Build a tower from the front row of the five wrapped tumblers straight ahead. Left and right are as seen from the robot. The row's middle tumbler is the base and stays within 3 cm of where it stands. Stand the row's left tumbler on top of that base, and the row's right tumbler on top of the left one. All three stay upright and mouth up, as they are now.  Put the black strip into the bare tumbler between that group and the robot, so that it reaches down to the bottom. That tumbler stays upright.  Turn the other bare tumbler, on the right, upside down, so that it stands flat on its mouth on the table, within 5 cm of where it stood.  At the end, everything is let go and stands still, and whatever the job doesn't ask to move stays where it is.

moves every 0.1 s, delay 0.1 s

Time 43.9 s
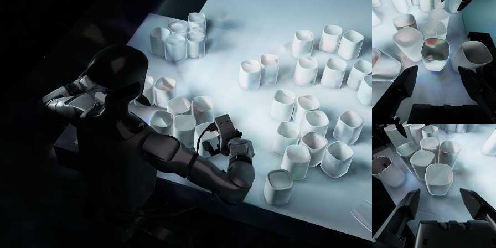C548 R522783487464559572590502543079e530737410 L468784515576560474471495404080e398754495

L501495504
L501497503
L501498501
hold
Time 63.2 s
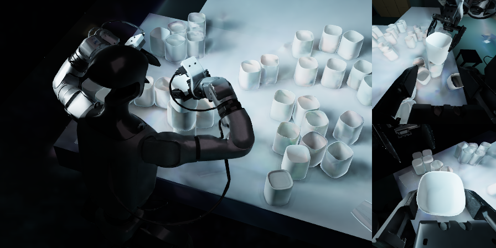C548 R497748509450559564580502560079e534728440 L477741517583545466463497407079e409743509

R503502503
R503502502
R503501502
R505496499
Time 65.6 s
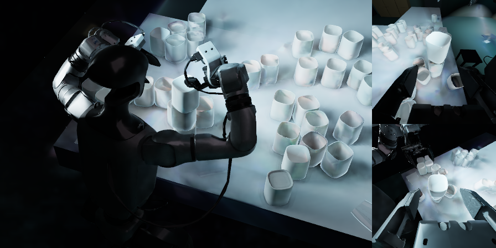C548 R508725496451559564580502560079e534714429 L477741517583545466463497407079e409743509

hold
hold
hold
hold
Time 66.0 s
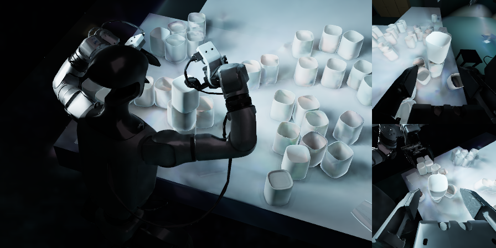C548 R508725496451559564580502559079e534714429 L477741517583545466463497407079e409743509

hold
hold
hold
hold
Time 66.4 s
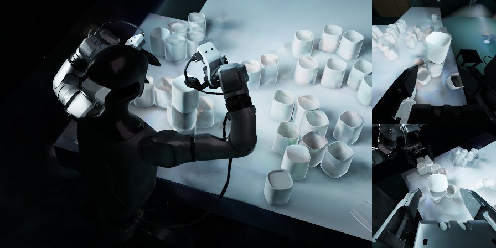C548 R508725496451559564580502559079e534714429 L477741517583545466463497407079e409743509

done
